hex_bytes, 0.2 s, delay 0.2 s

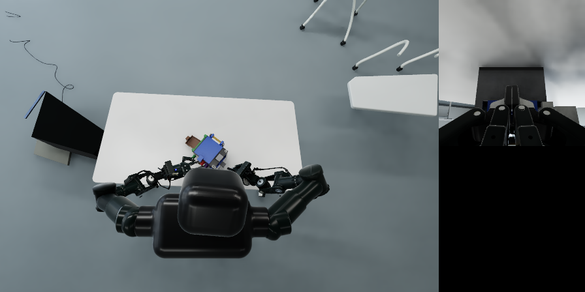R 70 1215 262, -55 70 45, -63 0 -78, 3. L -85 1164 280, 90 24 36, 37 0 -93, 29. Camera 1283, 1 95 31, 100 -1 0

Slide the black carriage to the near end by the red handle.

800800800800800800F70809801801800800800ABF
